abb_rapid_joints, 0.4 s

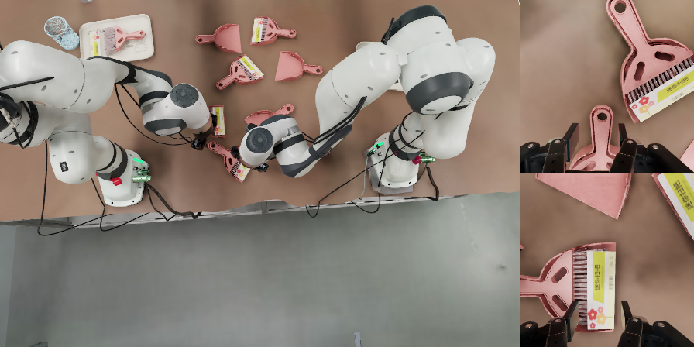R joints 82 20 11 -129 -23 155 144, -32 45 69, 8 13 -99, -52 -84 -16, 51. L joints -80 -12 0 -165 0 154 -138, 65 183 93, 0 -1 -100, 85 -53 0, 48. Camera -315 8 1161, 22 -1 -98, -7 -100 -1
T_ROB_R: MoveAbsJ [81.9,20.5,11.1,-128.7,-22.5,154.6,144.0], vmax, fine, tool0;
T_ROB_R: g_MoveTo 50.7;
T_ROB_L: MoveAbsJ [-80.1,-11.8,0.3,-165.3,-0.2,153.8,-137.5], vmax, fine, tool0;
T_ROB_L: g_MoveTo 48.2;

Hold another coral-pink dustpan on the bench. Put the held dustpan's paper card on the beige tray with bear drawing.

T_ROB_R: MoveAbsJ [82.6,23.6,9.6,-127.9,-24.5,156.9,145.7], vmax, fine, tool0;
T_ROB_R: g_MoveTo 50.5;
T_ROB_L: MoveAbsJ [-80.2,-5.3,0.3,-165.0,-0.3,159.8,-137.2], vmax, fine, tool0;
